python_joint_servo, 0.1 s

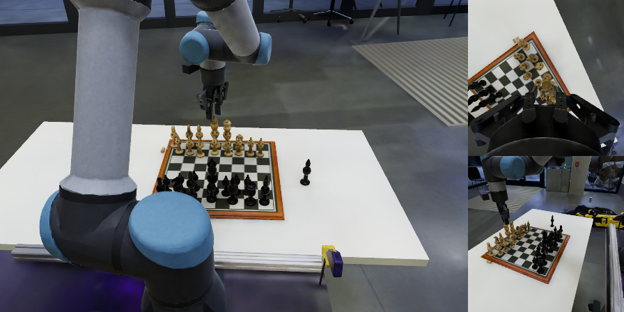R joints -194 -61 98 -126 -90 -71, 627 -14 145, -2 1 -100, 84 -54 -2, 38. Camera -351 -99 685, 81 2 -59, 2 -100 -1
arm.servo_j([-3.379, -1.072, 1.717, -2.199, -1.567, -1.243])
arm.gripper.move(0.038)

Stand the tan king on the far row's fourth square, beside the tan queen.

arm.servo_j([-3.378, -1.148, 1.660, -2.079, -1.573, -1.240])
arm.gripper.move(0.078)
